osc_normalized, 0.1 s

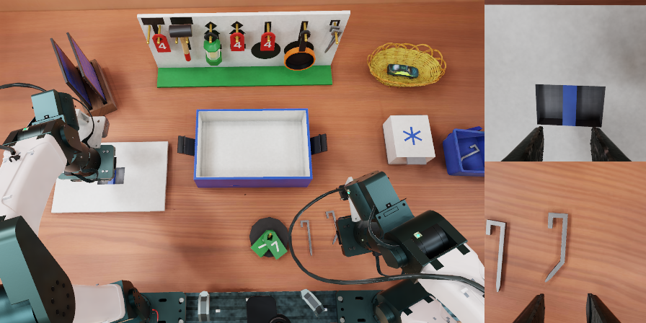R 150 -180 78, 20 7 -98, 20 -98 -3, 30. L 286 332 69, 14 4 -99, 2 -100 -4, 33. Camera 56 26 795, 32 1 -95, -1 -100 -1

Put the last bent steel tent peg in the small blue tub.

[-0.004, -0.004, -0.015, -0.009, 0.011, -0.003, 0.37, 0.000, 0.000, 0.000, 0.000, 0.000, 0.000, 0.33]
